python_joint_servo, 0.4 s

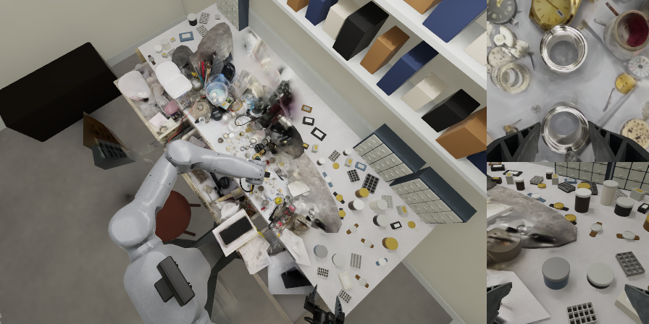R joints -13 21 -19 -112 69 -1 17, 371 -393 204, 78 32 -54, 40 -92 4, 82. L joints 21 -57 7 -76 -155 -4 69, 478 172 32, 15 14 -98, 68 -73 0, 35. Camera 262 -3 1187, 17 22 -96, 79 -61 0
right.servo_j([-0.226, 0.372, -0.339, -1.953, 1.209, -0.009, 0.304])
right.gripper.move(0.082)
left.servo_j([0.365, -0.987, 0.116, -1.335, -2.711, -0.063, 1.204])
left.gripper.move(0.035)

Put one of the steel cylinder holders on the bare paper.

left.servo_j([0.293, -0.850, 0.092, -1.490, -2.740, -0.047, 1.277])
left.gripper.move(0.027)
